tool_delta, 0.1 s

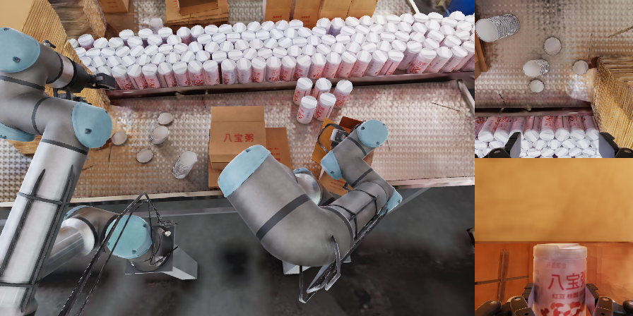R 401 927 525, 15 92 37, 34 -39 86, 63. L -413 597 542, -4 87 49, -100 -1 -5, 88. Camera 1020, -2 88 47, 100 2 0

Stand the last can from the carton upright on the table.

R500510478500500500460 L500500500500500500501
